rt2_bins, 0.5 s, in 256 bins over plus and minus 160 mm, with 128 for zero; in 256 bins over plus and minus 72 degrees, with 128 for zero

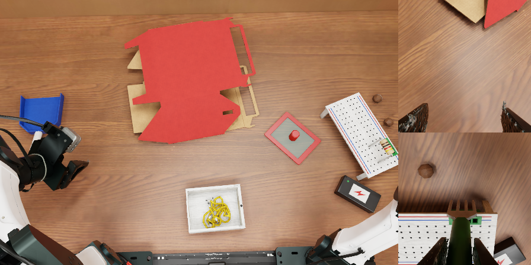R 290 -498 154, 2 -6 -100, -93 -37 0, 17. L 251 324 135, 42 -43 -80, -68 -73 3, 60. Camera 29 36 910, 33 -1 -94, -3 -100 0

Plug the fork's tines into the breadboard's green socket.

0 114 151 131 130 128 128 255 128 128 128 128 128 128 92
